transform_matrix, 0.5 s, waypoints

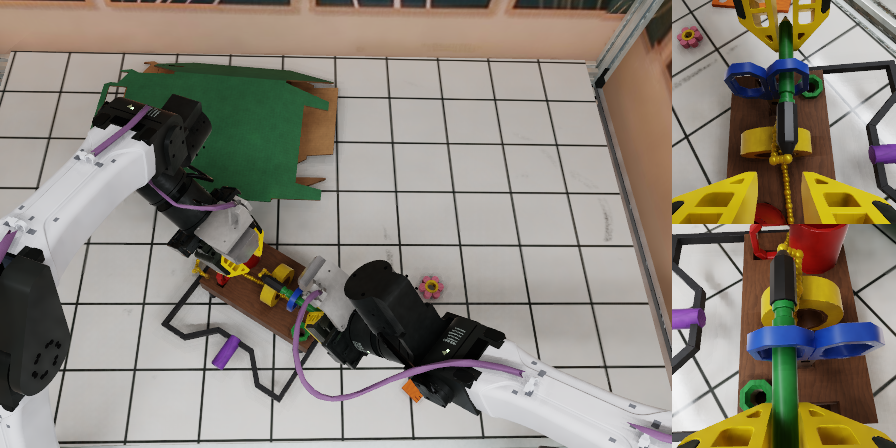R 231 -24 113, 41 59 -70, 82 -57 0, 11. L 300 72 144, -35 -62 -71, -81 58 -10, 23. Camera 1 -4 859, 44 -5 -90, -3 -100 5
right matrix: 0.394 0.824 0.409 0.231 0.575 -0.567 0.589 -0.024 0.717 0.003 -0.697 0.113; gripper: 0.011
left matrix: -0.466 -0.812 -0.351 0.300 -0.538 0.575 -0.616 0.072 0.702 -0.099 -0.705 0.144; gripper: 0.023

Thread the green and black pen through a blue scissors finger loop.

right matrix: 0.377 0.840 0.390 0.218 0.595 -0.542 0.593 -0.043 0.710 0.008 -0.704 0.110; gripper: 0.000
left matrix: -0.464 -0.807 -0.365 0.297 -0.535 0.584 -0.611 0.073 0.706 -0.088 -0.703 0.143; gripper: 0.021
